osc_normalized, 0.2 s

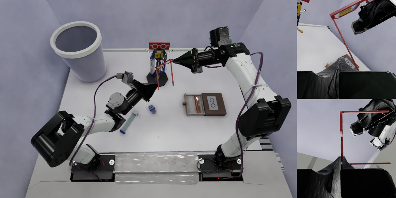R 336 -70 360, 6 94 -33, -91 -8 -40, 3. L 298 7 253, 69 -69 23, -67 -49 56, 0. Camera -112 42 851, 49 0 -87, -1 -100 0

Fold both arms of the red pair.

[0.000, 0.000, 0.000, 0.000, 0.000, 0.000, 1.00, 0.000, -0.051, 0.119, -0.035, 0.128, 0.066, 1.00]
